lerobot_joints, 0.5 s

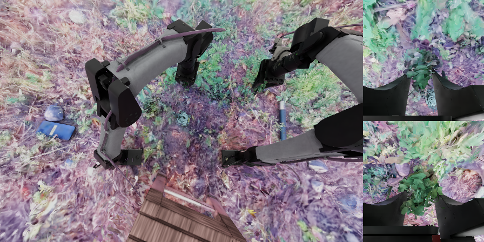R joints -12 106 87 -57 -2 -6, 362 -382 89, 24 -2 -97, -10 -100 0, 48. L joints -41 137 128 -68 -7 -26, 372 -6 79, 25 -4 -97, -24 -97 -2, 41. Camera 75 15 550, 20 -1 -98, 1 -100 1
{"right_j1.pos": -11.5, "right_j2.pos": 106.2, "right_j3.pos": 86.7, "right_j4.pos": -56.5, "right_j5.pos": -1.9, "right_j6.pos": -5.8, "right_grip.pos": 55, "left_j1.pos": -41.1, "left_j2.pos": 137.5, "left_j3.pos": 128.1, "left_j4.pos": -67.9, "left_j5.pos": -7.4, "left_j6.pos": -26.1, "left_grip.pos": 47}

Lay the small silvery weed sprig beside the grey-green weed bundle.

{"right_j1.pos": -11.6, "right_j2.pos": 104.4, "right_j3.pos": 88.6, "right_j4.pos": -57.6, "right_j5.pos": -1.9, "right_j6.pos": -6.0, "right_grip.pos": 5, "left_j1.pos": -41.5, "left_j2.pos": 135.0, "left_j3.pos": 128.3, "left_j4.pos": -68.7, "left_j5.pos": -7.9, "left_j6.pos": -26.9, "left_grip.pos": 0}
